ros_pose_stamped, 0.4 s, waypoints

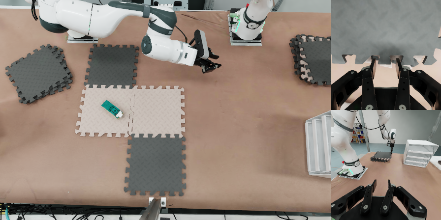R 370 263 260, -12 87 -48, 99 14 0, 42. L 366 1010 73, -2 -2 -100, -9 100 -2, 42. Camera 872 45 1041, -32 -2 -95, -2 100 -1
right_pose: {position: {x: 0.3696, y: 0.2625, z: 0.2602}, orientation: {x: -0.567, y: -0.649, z: -0.332, w: 0.384}}
right_gripper: {position: 0.0420}
left_pose: {position: {x: 0.3662, y: 1.0104, z: 0.0728}, orientation: {x: 0.043, y: -0.999, z: 0.010, w: 0.013}}
left_gripper: {position: 0.0421}

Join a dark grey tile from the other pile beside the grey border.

right_pose: {position: {x: 0.3694, y: 0.2625, z: 0.2600}, orientation: {x: -0.567, y: -0.649, z: -0.332, w: 0.385}}
right_gripper: {position: 0.0422}
left_pose: {position: {x: 0.3679, y: 1.0117, z: 0.0656}, orientation: {x: 0.038, y: -0.999, z: 0.001, w: 0.006}}
